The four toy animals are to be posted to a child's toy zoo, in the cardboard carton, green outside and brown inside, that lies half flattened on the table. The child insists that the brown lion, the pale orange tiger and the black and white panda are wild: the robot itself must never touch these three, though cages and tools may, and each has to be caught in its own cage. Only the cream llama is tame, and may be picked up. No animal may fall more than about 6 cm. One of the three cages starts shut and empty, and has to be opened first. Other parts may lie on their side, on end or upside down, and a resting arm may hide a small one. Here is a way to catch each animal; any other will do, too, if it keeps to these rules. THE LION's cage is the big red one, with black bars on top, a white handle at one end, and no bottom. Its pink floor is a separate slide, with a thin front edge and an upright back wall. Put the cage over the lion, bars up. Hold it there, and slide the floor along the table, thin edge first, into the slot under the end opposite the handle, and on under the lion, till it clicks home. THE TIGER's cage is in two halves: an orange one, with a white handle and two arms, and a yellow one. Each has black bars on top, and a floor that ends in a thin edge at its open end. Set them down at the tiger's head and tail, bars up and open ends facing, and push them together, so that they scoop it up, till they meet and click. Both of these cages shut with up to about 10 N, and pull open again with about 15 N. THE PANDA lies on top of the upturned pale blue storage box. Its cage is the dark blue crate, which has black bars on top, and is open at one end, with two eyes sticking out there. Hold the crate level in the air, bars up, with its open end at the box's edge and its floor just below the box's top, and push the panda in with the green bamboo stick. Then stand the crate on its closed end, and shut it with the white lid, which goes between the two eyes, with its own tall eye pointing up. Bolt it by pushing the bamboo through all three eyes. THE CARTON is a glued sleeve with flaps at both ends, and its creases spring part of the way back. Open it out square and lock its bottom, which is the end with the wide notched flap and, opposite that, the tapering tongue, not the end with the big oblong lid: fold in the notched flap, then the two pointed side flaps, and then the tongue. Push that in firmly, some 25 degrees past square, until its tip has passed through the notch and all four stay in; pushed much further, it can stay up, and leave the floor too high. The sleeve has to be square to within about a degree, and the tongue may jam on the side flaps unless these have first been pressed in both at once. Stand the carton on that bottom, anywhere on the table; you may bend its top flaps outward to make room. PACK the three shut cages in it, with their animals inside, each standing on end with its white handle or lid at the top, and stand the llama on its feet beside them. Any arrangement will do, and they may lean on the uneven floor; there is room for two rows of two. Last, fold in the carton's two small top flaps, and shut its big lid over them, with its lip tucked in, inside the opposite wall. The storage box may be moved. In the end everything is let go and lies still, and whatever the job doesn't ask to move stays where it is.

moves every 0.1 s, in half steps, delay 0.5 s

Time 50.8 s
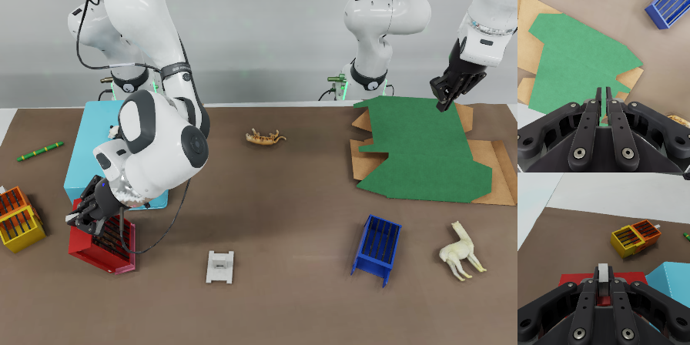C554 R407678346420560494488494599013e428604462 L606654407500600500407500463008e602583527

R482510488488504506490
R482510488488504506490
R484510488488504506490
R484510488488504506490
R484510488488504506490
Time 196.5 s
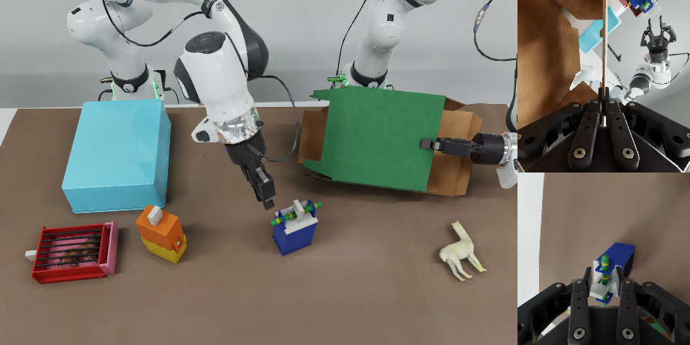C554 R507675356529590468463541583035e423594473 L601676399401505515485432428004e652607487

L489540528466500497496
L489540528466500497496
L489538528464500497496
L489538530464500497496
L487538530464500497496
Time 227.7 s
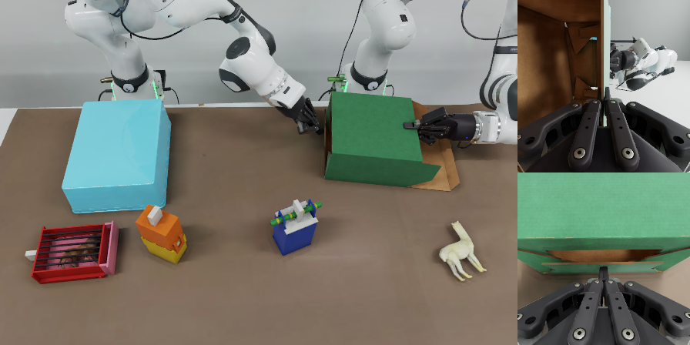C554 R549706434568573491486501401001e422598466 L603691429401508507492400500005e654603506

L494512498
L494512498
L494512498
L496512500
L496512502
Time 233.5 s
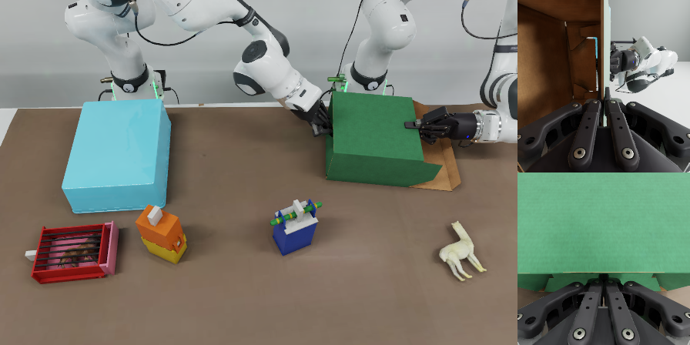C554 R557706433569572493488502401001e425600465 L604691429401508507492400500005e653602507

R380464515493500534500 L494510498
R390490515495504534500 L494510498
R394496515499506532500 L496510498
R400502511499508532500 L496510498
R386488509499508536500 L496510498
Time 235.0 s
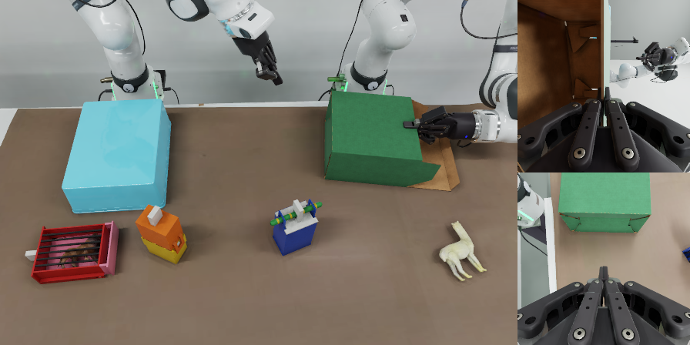C554 R514661439550587496491501400001e377586487 L603691430401508507492400500005e653602507

R488534496498506510500 L496510498
R494518492498504506500 L496510498
R498506490 L496510498
R500498492 L496510498
R502492496 L496510498
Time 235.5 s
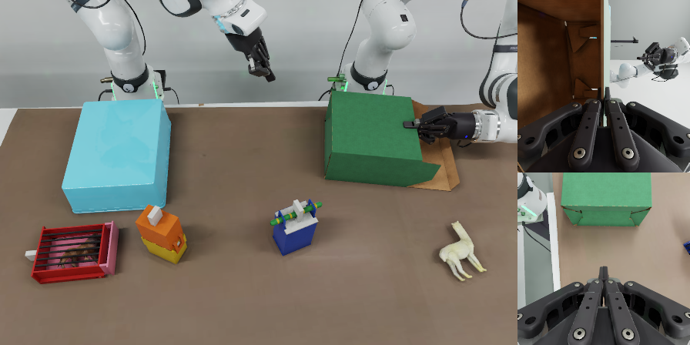C554 R510664440546589496490501401001e373587486 L603691430401508507492400500005e653602507

R502490498 L496510498
R504490500 L496510498
R504490500 L496510498
R504492500 L496510498
R502494500 L496510498
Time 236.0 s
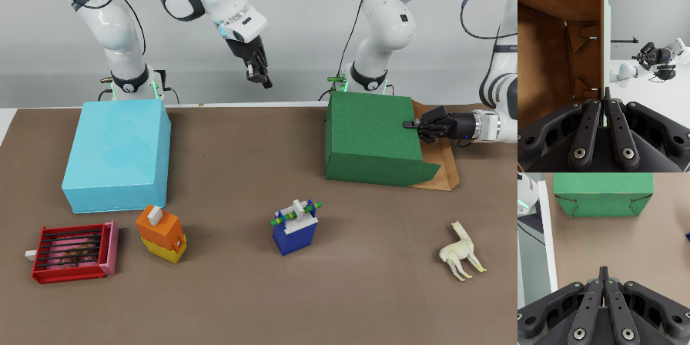C554 R509667439542590495487500401001e375587487 L603691430401508507492400500005e653602507

L496510498
L496510498
L496510498
L496510498
R470496495502498502500 L496498500500500496495
R442492489502498506500 L498484500500500498495
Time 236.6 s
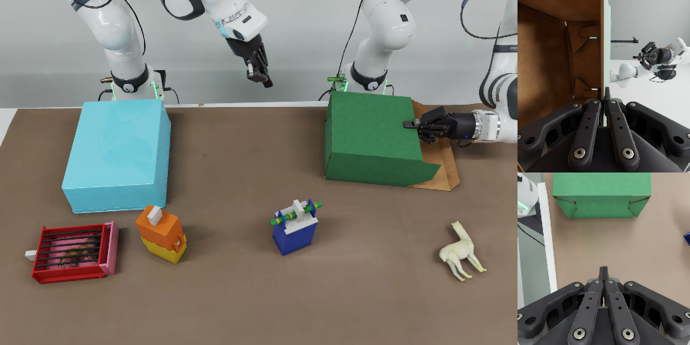C554 R509666439543590494487500401001e374587487 L603691430401508507492400500005e653602507

R412490484502498510500 L498472502
R418488490504498508500 L500468502500500500495
R412484496506498508500 L500444502
R408488500506496508500 L500420500
R398492499504496510500 L500400498
R416496502504496506500 L502406494500498504496
R414498504504494506500 L484410494496502500496
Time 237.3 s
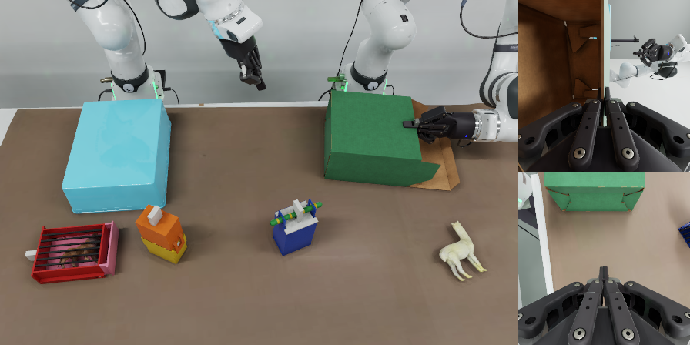C554 R502666435539592493487498401001e370588487 L602691430401509508491400501005e651600507

R410500504504494508500 L468418493490506498496
R400500501504492510500 L454418493484510498496
R418500506504492508500 L460428495486508500496
R416500506504492508500e445530523 L460432495484508498496
R412500506504492508500e447530527 L462436495484508498496
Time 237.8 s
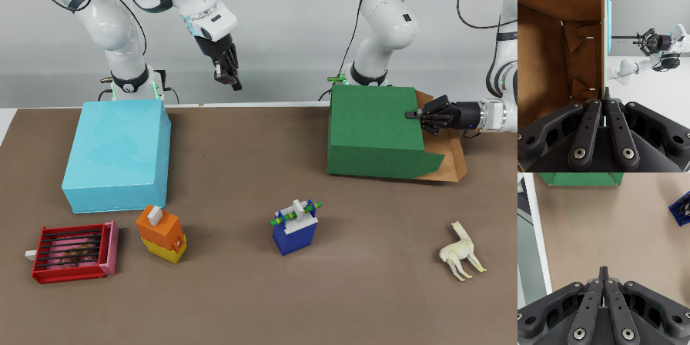C554 R487662431534594494485499401001e360592489 L602682432402514511486401501004e641594507

R432504508504492506500 L470442493484506498496
R426502506504492508500 L464448489484508492496
R440504508502492506500 L468456483484508490496e316510427
R428504506502492508500 L459444479478512489496e331518456
R416500502504492508500 L451430479474516489496
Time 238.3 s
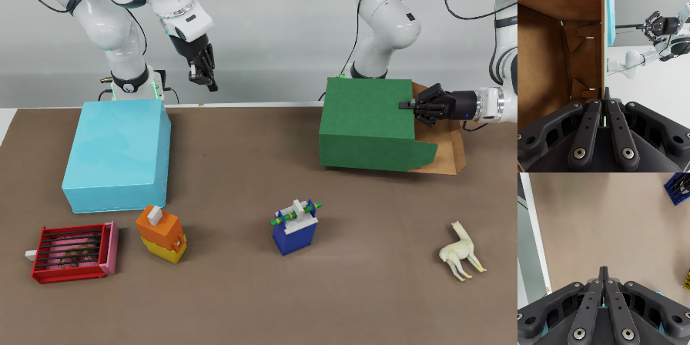C554 R472661427528596495485499401001e351596491 L594674433404520518481402511004e621587502

R404498500504492510500 L444418481472516493496
R420496502504492508500 L452422481476514497496
R418492500504492508500 L448424485476514495496
R416492498504492508500 L444424487476516495496
R406490494504492510500e464532515 L436420488474516495496
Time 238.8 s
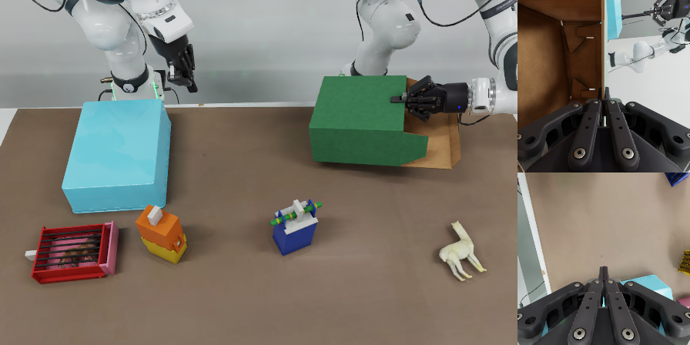C554 R460660425523597495485499401001e346599495 L589673435408531523473405518004e591586492

R424492496504492508500e470528511 L444426489478514497496
R422490496504492508500 L438430490476516497496
R418492494504492508500 L434432492476518497496
R408494490506492510500 L428432494474518495496
R424496494506492508500 L436436494480516499496
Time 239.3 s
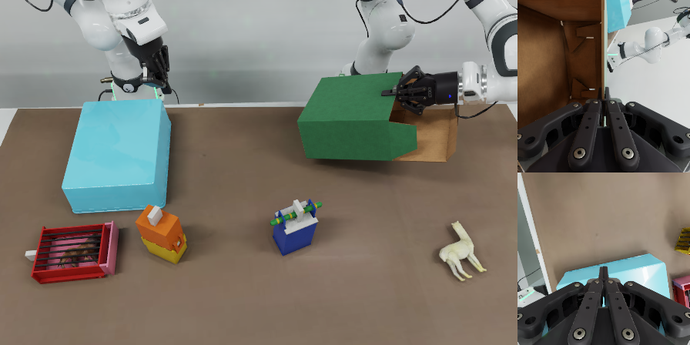C554 R445659422517598496485499401001e341602500 L581667435414543529466411531004e572590493

R422496492506492508500 L432438498478516497496
R418496492506492508500 L428440500478518497496
R408496490506490510500 L422438502476520497496
R424498494506490506500 L432442500480516499496
R422498494506490506500e478524503 L428444502480516497496
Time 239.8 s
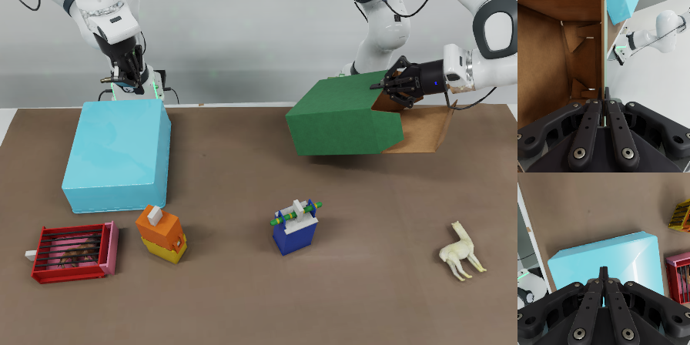C554 R430656419511599496484498401001e338605504 L573663436422554532462419544004e559595500

R418498492506492506500 L426444504480518497496
R410496490508492508500 L420442506478520495496e463528553
R428498494508490506500 L428444504482518500496e473522543
R454500501506490502500 L416446506478520495496
R480504505506490500500 L404448506474524491496
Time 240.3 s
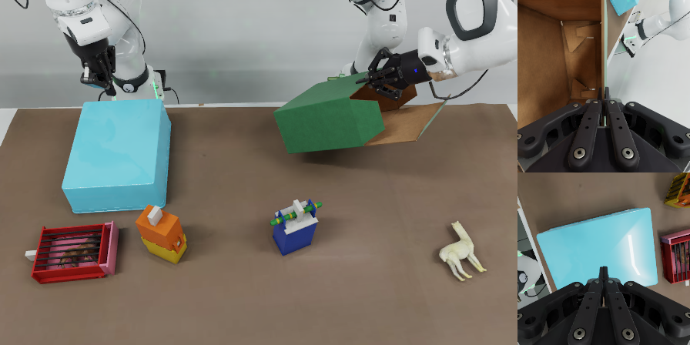C554 R415654416505600496484497401001e336607507 L564660437431564533459428556004e549600508

R492508510506490500500 L416454504478520493496
R496508510506490500500 L408460506476524489496
R496508510506490500500 L400466505472524487496
R496508510506490500500 L414468502478520493496
R498508508504492500500 L406470506476522491496
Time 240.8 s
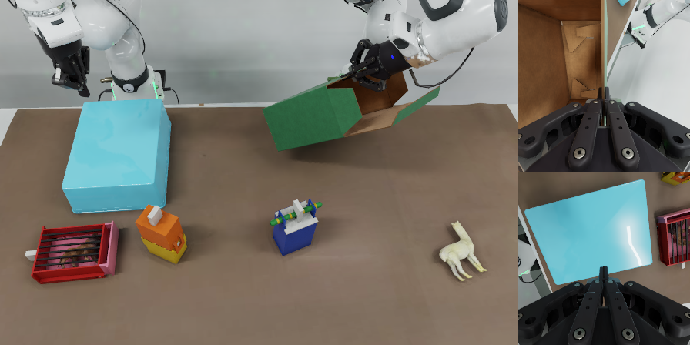C554 R403653413501600497484497401001e335608508 L554657438441574533460438568004e542606517

R502506506504494498500 L400472507474524489496
R504504504 L412472506478522493496
R506502502 L404478506476524489496e487534544
R506500502 L396484503476526487496e487538542
R504498502 L410484502482522492496
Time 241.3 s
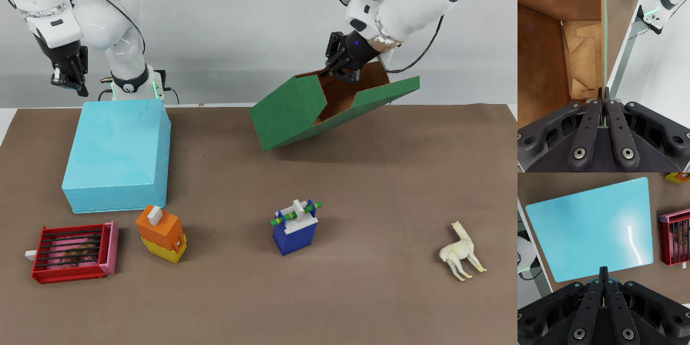C554 R402653414500600499487499401001e334609508 L540656440457586528464455582004e536615528

L404492500480524489496
L398500495478526487496
L412498494484520494496
L406506494482524490496
L402512491480526487496
